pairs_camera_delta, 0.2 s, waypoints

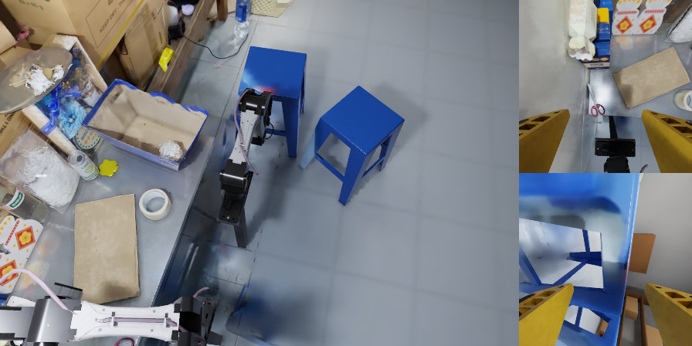R 29 -312 1656, 18 -69 70, 6 -70 -71, 93. L -465 333 814, -45 31 84, 21 -87 43, 94. Camera 1183, 0 -44 -90

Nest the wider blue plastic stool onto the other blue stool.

R: position x=+1 y=+2 z=+4 rotation rx=+0.3 ry=-0.4 rz=-0.5 grip=+1 | L: position x=+0 y=+0 z=+0
